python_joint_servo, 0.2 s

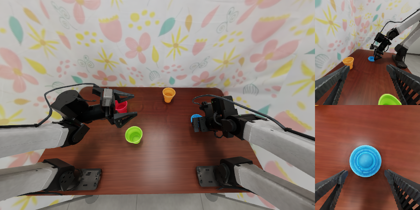R joints 6 62 23 -24 1 0, 230 -275 41, 44 4 -90, 11 -99 1, 80. L joints -20 76 16 60 55 0, 233 66 205, 25 -97 -1, -97 -25 1, 80. Camera -4 -21 530, 59 -3 -81, -2 -100 2
right.servo_j([0.110, 1.078, 0.399, -0.422, 0.015, -0.003])
right.gripper.move(0.080)
left.servo_j([-0.356, 1.326, 0.276, 1.048, 0.957, -0.008])
left.gripper.move(0.080)

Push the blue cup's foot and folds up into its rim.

right.servo_j([0.108, 0.898, 0.529, -0.693, 0.005, 0.000])
right.gripper.move(0.081)
left.gripper.move(0.081)
